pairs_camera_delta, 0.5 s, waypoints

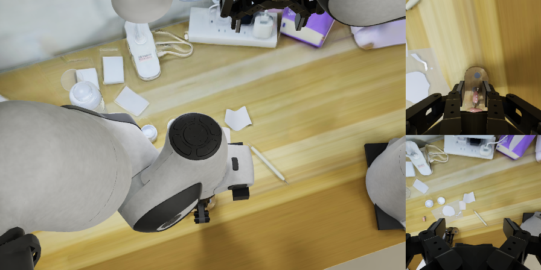R 97 -166 795, -2 36 93, 100 -4 4, 85. L -6 115 992, 1 35 94, 10 93 -35, 27. Camera 999, 0 -35 -94

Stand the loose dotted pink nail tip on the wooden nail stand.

R: position x=+0 y=+0 z=+0 | L: position x=-4 y=-18 z=-57 rotation rx=-0.2 ry=-0.4 rz=+0.2 grip=+23
